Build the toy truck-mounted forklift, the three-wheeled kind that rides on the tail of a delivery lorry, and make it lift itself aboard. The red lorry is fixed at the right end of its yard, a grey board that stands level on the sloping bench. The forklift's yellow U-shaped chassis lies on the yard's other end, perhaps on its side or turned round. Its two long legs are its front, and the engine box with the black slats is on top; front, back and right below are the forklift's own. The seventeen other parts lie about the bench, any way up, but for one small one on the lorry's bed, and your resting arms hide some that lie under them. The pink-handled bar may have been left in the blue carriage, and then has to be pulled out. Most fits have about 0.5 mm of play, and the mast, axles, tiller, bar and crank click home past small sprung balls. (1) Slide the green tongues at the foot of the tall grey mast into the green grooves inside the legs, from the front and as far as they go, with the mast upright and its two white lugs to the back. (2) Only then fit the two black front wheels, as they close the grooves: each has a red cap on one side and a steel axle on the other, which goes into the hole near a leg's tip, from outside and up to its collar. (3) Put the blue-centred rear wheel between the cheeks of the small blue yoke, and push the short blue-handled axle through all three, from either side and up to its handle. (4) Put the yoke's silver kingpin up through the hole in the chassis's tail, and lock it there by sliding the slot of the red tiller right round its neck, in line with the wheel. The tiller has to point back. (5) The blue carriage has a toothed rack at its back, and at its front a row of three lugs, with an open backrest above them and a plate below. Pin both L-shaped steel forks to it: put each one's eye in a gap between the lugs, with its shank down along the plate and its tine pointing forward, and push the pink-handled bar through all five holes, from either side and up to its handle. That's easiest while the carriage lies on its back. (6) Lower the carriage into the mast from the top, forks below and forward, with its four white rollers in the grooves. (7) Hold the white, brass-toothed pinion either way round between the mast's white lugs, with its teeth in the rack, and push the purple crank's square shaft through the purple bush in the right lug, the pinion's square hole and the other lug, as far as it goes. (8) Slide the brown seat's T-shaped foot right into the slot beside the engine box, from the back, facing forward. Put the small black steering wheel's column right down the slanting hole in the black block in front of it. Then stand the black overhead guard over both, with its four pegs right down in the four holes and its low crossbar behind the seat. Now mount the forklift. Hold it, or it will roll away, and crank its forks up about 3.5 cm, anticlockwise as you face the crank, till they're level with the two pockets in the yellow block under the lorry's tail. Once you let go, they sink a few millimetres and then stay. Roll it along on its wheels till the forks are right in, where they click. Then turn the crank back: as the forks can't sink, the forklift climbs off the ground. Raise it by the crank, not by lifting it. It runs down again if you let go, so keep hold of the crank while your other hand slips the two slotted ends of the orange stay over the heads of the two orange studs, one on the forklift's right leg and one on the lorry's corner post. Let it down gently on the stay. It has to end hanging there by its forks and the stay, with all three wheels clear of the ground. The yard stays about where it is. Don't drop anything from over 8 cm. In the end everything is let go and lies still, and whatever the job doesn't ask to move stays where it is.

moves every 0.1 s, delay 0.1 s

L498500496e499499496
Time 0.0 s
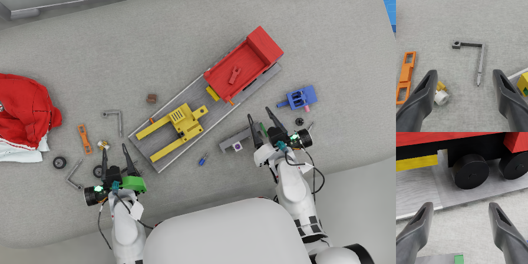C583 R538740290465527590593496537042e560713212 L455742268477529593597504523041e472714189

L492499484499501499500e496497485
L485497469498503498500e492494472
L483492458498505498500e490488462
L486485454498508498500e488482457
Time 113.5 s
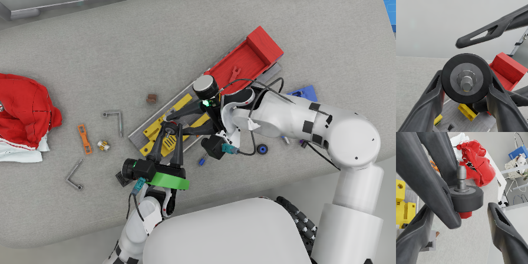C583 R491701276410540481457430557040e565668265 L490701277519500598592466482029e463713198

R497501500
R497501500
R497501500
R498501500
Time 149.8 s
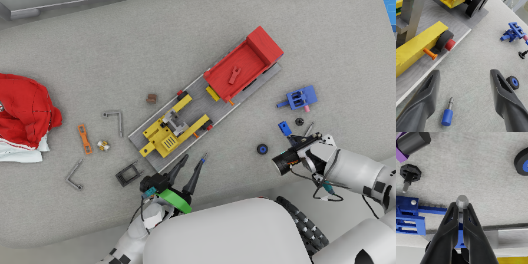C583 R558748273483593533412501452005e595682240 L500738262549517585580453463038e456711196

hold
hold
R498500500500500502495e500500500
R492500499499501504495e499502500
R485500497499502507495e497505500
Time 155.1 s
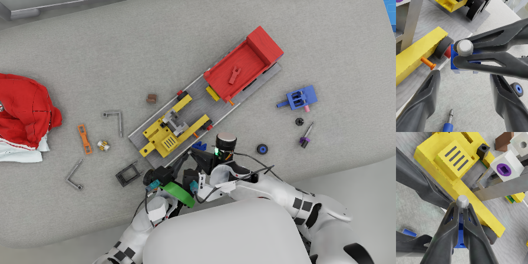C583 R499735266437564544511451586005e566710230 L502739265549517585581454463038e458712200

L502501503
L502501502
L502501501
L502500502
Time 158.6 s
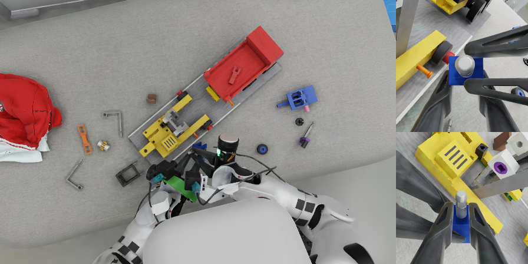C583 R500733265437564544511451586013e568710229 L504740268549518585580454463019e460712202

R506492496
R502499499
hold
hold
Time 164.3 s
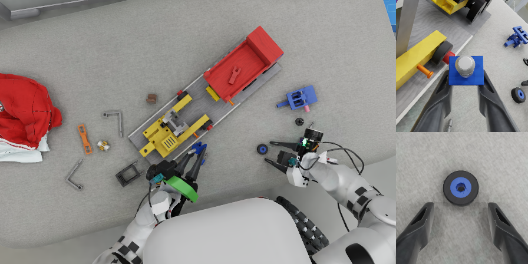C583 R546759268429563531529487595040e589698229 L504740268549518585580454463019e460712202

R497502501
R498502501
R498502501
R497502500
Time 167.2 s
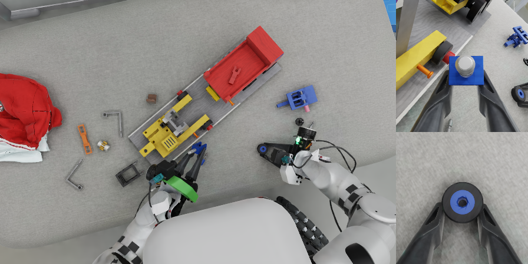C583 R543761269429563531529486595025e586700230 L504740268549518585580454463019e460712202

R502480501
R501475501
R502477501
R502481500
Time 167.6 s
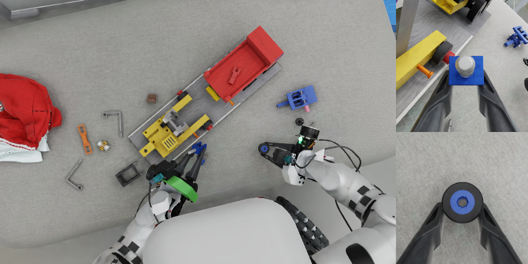C583 R543752269429563531529486595025e591696230 L504740268549518585580454463019e460712202

R501489500
R501497501
hold
hold
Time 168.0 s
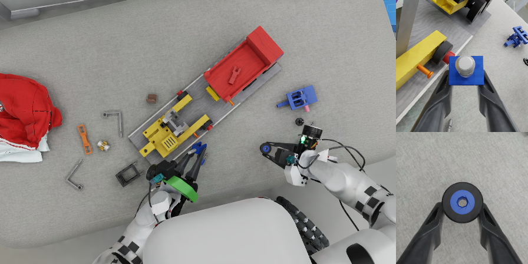C583 R543749269429563531529486595025e593694229 L504740268549518585580454463019e460712202

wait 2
L500499500499499498490e500500500
L498495502497497494490e499500498
L497489503493496488490e498500497
L497485503490495483490e496499496
L497482502489496480490e496499495
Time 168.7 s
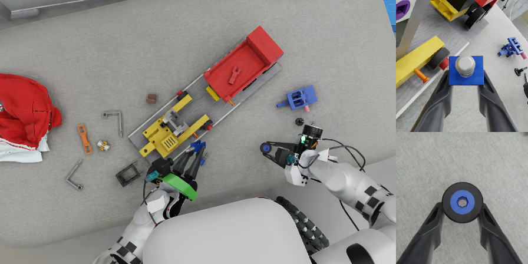C583 R543749269429563531529486595025e593694229 L503736269548518586575441471019e459712201

L499481501489498479490e496499495
L500482500490499481490e496499496
L501484499493500485490e497499496
L501490498496500491490e498500497
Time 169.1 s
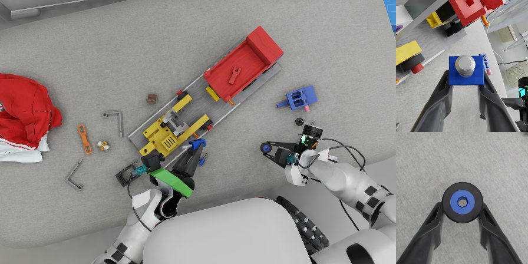C583 R543749269429563531529486595025e593694229 L503728270551517585555419483019e458711200

L500497499498500496490e499500499
hold
hold
hold
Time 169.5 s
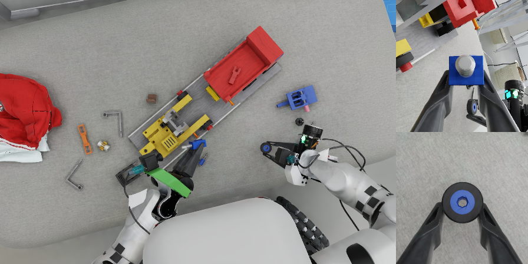C583 R543749269429563531529486595025e593694229 L503727269552516584551415485019e458711199

hold
L501501500498501497490e501500500
L502503500495501489490e504501499
L503504500493499479490e508503498
L501504501492498473490e510503498
L498503503493496473490e510503498
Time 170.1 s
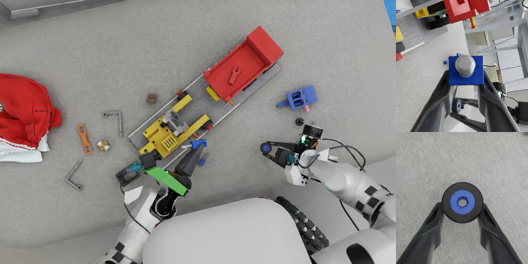C583 R543749269429563531529486595025e593694229 L503728270555510583530405492019e459712199

L496501503495495477490e509502498
L497500502497496485490e506502498
L499500501499498494490e503501499
hold
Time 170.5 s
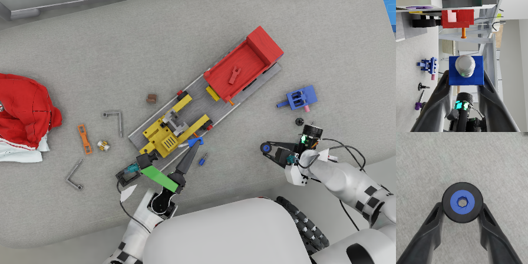C583 R543749269429563531529486595025e593694229 L502728271551501586503400499019e462713198

hold
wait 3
R497498502e499500501
R489495507499502501490e497501505
R477489512499503502490e493503511
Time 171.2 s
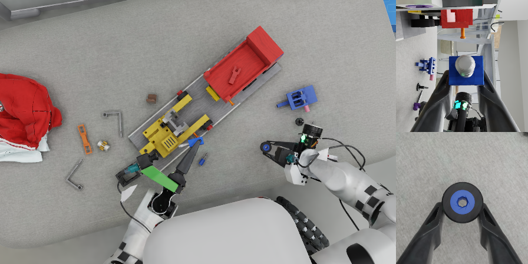C583 R542748270429563531530486595025e592694230 L502728271551500586503400499019e463713198

R467484514499502502490e490503515
R462480514497502502490e488503519
R459477511496501502490e486501522
R459475506495499500490e485499523
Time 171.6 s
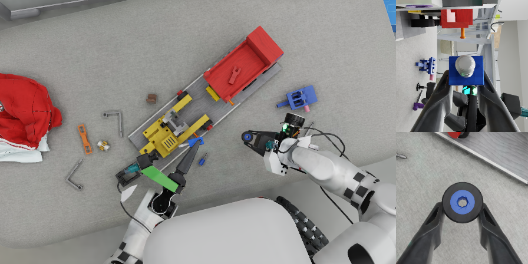C583 R529742275430564532534490594025e588694237 L502728271551500586503400499019e463713198

R462475500494497498490e485497523
R467476495493495498490e485495521
R473480492494494497490e487494518
R481485492496495497490e490495514
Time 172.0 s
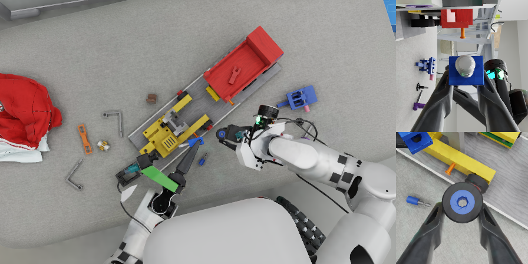C583 R514731275431570521528499596025e583693246 L502728271551500586503400499019e463713198

R489491493497497498490e494497508
R495497496e497499503
R498499498
hold
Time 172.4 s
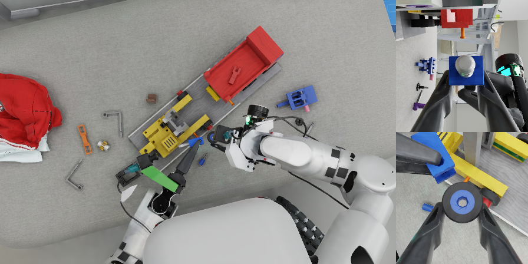C583 R511729273432571518526501597025e580692249 L502728271551500586503400499019e463713198

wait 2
R498501499
R497501499
R497501499501500499490
R498501500
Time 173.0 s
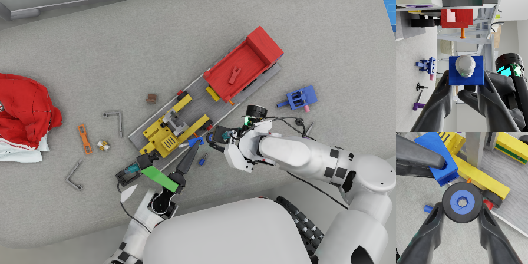C583 R511729273432571518526501597025e580692249 L502728271551500586503400499019e463713198

R498500499
hold
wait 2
R498501499
R498501499
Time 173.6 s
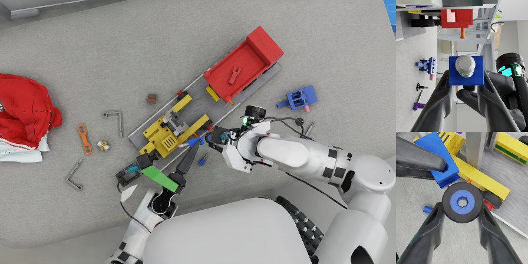C583 R510729273433572518526500597025e579692249 L502728271551500586503400499019e463713198

R498501500
R497500500
R498500500
R498500499
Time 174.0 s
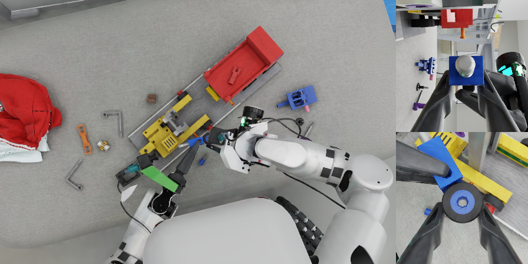C583 R509729273433572518526500597025e579693249 L502728271551500586503400499019e463713198

R497500499
R497500499
R497500499
R497500500
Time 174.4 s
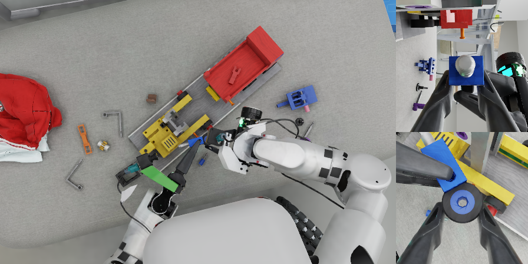C583 R508729272433572518526500597025e578693249 L502728271551500586502400499019e463713198

R497500500
R497500500
R497500499
R497500499
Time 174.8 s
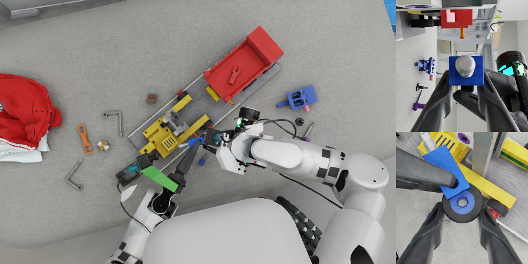C583 R507730272433572518526500597025e577693250 L502728271551500586502400499019e463713198

R497499499
R497499500
R496499500
R497499500
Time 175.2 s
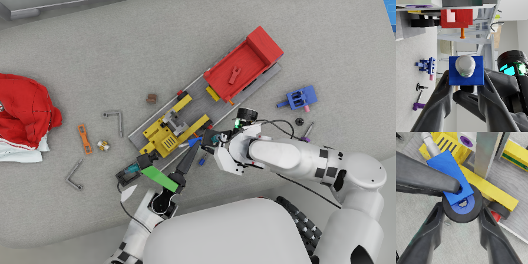C583 R506730272433572518526500597025e576694250 L502728271551500586502400499019e463713198

R498499500
R497500499
R497500499
R497499499
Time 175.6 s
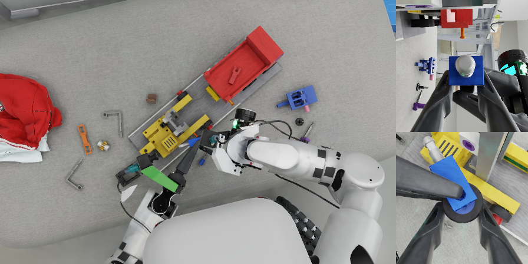C583 R505730272433572518526500597025e576694250 L502728271551500586502400499019e463713198

R498499500
hold
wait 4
L500501500500500500514
L500501500500500500510
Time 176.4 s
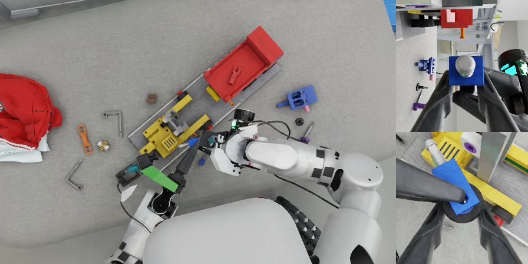C583 R505729271433572518526500597025e575694250 L502728271551500586502400499020e463713198

L500500500500500500507
hold
hold
hold
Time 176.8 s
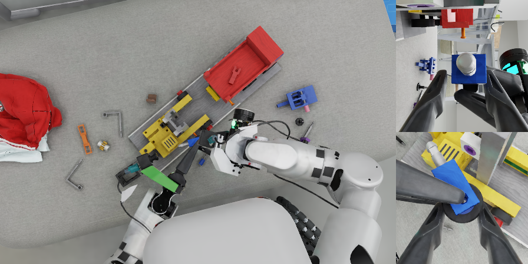C583 R504729272432572518526500597025e575694250 L502729271551500586503400499028e463713198

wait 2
L498500499
L497500499
L497500498
L497499498
L496500498
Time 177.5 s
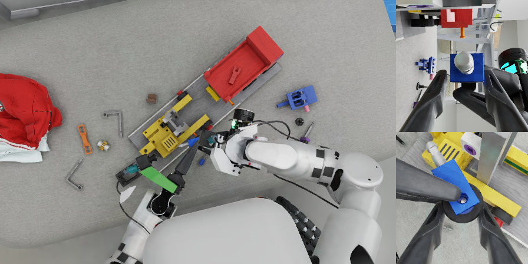C583 R504729271432572518526500597025e575694250 L501728270551500586502400499028e462713198

L497501499
hold
hold
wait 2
L499500500499500500473
